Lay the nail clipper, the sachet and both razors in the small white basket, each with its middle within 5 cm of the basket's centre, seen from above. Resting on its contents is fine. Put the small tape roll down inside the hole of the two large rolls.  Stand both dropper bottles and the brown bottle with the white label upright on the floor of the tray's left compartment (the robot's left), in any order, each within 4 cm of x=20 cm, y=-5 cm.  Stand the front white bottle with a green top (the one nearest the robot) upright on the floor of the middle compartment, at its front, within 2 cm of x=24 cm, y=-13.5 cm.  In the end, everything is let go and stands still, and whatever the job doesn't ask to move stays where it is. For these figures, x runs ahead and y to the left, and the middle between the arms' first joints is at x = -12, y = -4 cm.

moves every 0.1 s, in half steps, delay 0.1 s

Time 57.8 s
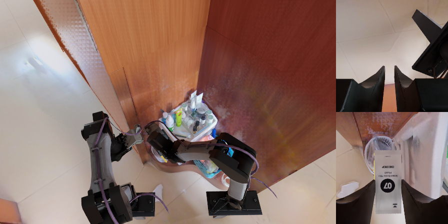C556 R486723353471568567579477557038 L441694321523597510546498411013

R492558515
R491548521
R482544536504504503490
R483560542504504503490
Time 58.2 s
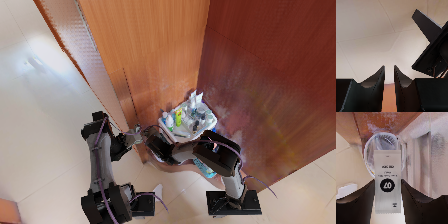C556 R484735355472569567579477557038 L441694321523597510546498411013

R494550529
R495552521
R487546522
R487550522
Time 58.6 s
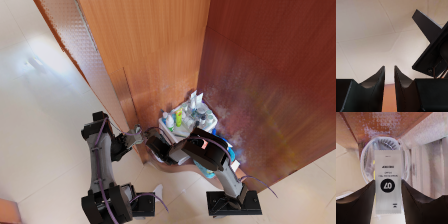C556 R483746359473568568580477556038 L441694321523597510546498411013

R496548517
R496530515
R494520513
R491516511
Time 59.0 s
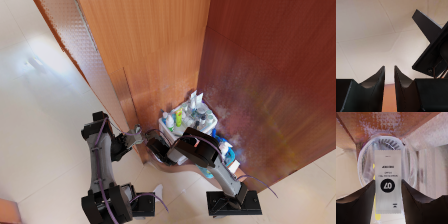C556 R482754361473569567579476556038 L441694321523597510546498411013

R493518509
R497518506
R497516506
R495514507
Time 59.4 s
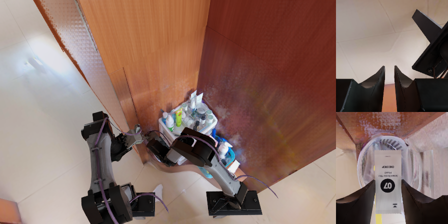C556 R482758361473569567579477556038 L441694321523597510546498411013

R495514509
R497512506
R497506506
R497500506
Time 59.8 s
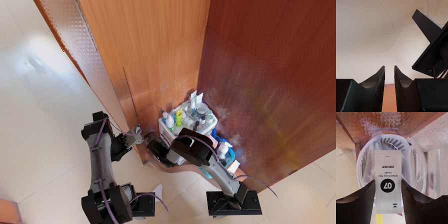C556 R482760361473569567579477556038 L441694321523597510546498411013

R495496507
R495496507
R495496507
R495496507
R497496506
R497498506
R499498506
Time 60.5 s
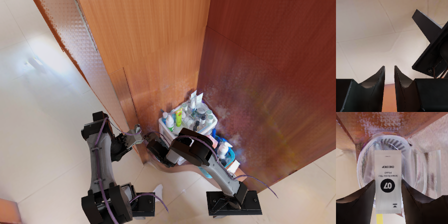C556 R481760362473568568580477556038 L441694321523597510546498411013

R499498506
R499498504
R499498504
R499498504
R499498504
R499498504
R499498504
R501500504
R500500502
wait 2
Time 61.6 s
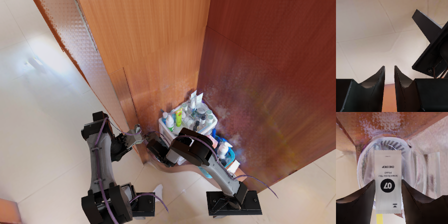C556 R481760362472568568580477556038 L441694321523597510546498411013

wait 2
R502506500
R502512502
R502518502
R502518502
R502512502
R502504502
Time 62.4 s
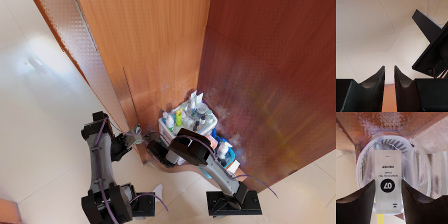C556 R481763362472568568580477556038 L441694321523597510546498411013

R502500502502500502514
R502500502502500502513
R506502499500500500511
R510506497
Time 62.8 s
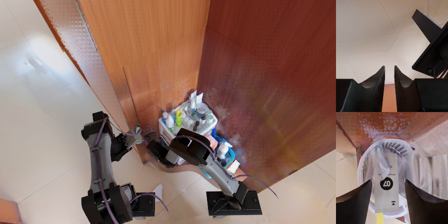C556 R480762363471567569580478555050 L441694321523597510546498411013

R510506497
R507506495
R507480491
R507456489
R510414481
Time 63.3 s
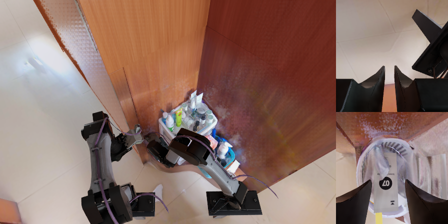C556 R481763362472568568580477556050 L441694321523597510546498411013

R503368475
R504344467505500507500
R511346456505500507500
R525362444503502506500
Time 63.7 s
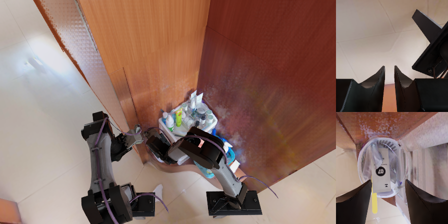C556 R483746360473569567579476556050 L441694321523597510546498411013

R535372441503504506500
R546374446503504506500
R552374451503504506500
R557380457503502506500
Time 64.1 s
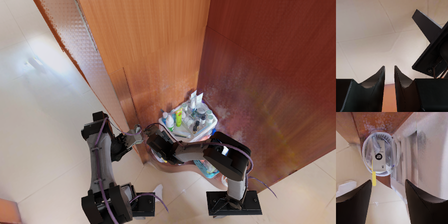C556 R488724352473569567579476557050 L441694321523597510546498411013

R559386458503502506500
R555414469503492506500
R546436480502482504500
R539474493502468500500
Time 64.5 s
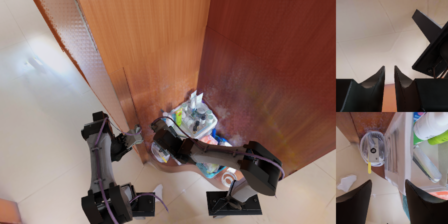C556 R495705348470566568579477557050 L441694321523597510546498411013

R539502505499456494500
R533518508499446492500
R525518505499440492500
R518514502501436494495
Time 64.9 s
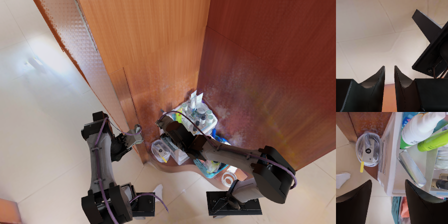C556 R501703352460566564569476568050 L441694321523597510546498411013

R514510502501434496495
R514510500502432498495
R512510498502430500500
R508512497502430500500
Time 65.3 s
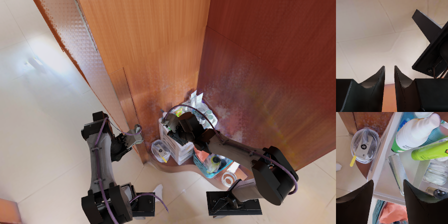C556 R506704358447567553550474583044 L441694321523597510546498411013

R504516498502430500500
R495524507500440502500
R486516518505452505500
R482510518505462507500
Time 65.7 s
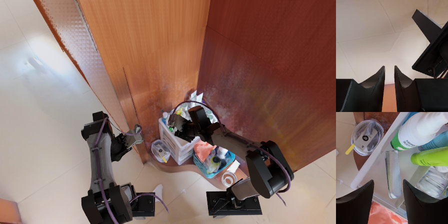C556 R509709361437569536526475593044 L441694321523597510546498411013

R483502510505472507500
R483498510505480507500
R483496508505486507500
R485500510503490508500
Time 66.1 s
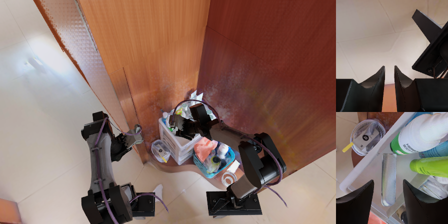C556 R509712364433568530516474595044 L441694321523597510546498411013

R489500507501492506500
R491500507501494506500
R489500509501494506500
R489500509501494506500
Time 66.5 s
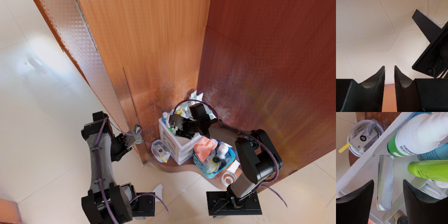C556 R508714366433568529515474595044 L441694321523597510546498411013

R491498505499494506500
R490492499501494506500
R490488497501494506500
R490486497501494506500
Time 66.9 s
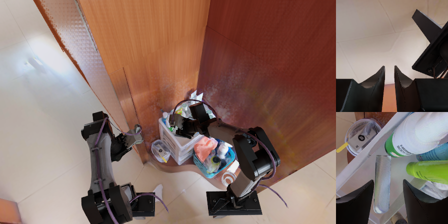C556 R508716368433568529514474595044 L441694321523597510546498411013

R490488497501494506500
R490488497501494506500
R489490495501496506500
R491490495499496506500
R491490495499496506500
R491492493499496506500
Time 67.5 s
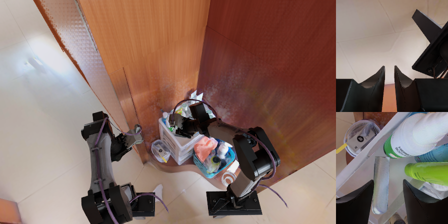C556 R508715368432568529514473595044 L441694321523597510546498411013

R491492493499496506500
R491492493499496504500
R493492493499496504500
R493492493499496504500
R493492493499496504500
R493492493499496504500
R491492493499496504500
R493492493499496504500
R493492493499496504500
R493492493499496504500
R493492495499496504500
R493492495
R493492495
R493492495
R493492495
R495494495
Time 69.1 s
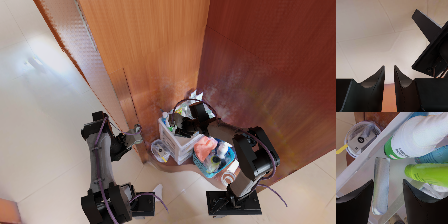C556 R507715368431567528514473595044 L441694321523597510546498411013

R498496496
R498496498
R500496498
hold
